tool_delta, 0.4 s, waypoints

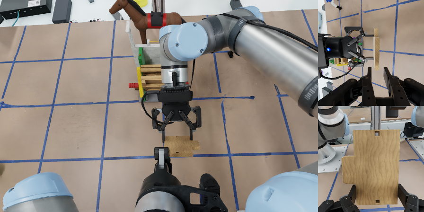R 24 604 152, 3 56 -83, -100 5 0, 76. L -11 487 74, 4 83 56, 3 56 -83, 25. Camera 791, -5 91 40, 100 5 0

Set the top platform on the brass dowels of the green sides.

R500500500500500500460 L500501534500500500501
